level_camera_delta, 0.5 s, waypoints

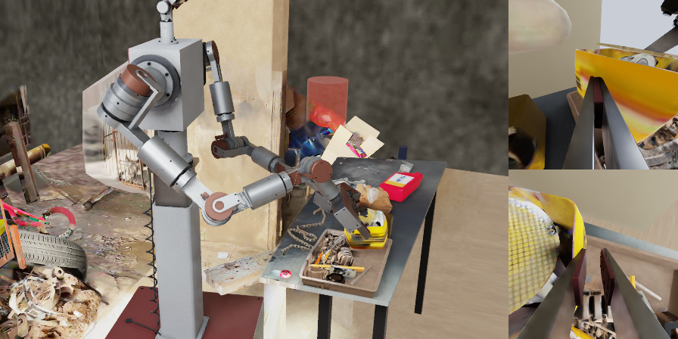R 356 792 1577, 64 77 4, -3 9 -100, 14. L 365 789 1711, 62 22 -75, -77 -1 -64, 0. Base. Camera 908, 0 34 94, 100 0 0

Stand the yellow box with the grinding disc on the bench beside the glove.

R466497553500510499502 L476497552500510499500 B500500499
